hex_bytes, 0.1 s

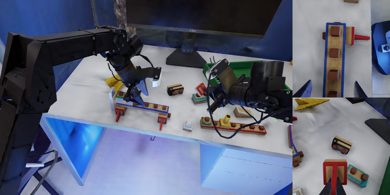R 208 396 436, -49 50 71, 73 -22 65, 5. L 3 453 452, 47 88 -10, -20 0 -98, 53. Camera 536, 2 71 71, 100 -3 0

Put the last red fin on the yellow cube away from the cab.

800800800800800800FFF7FB7FF82280080080064B
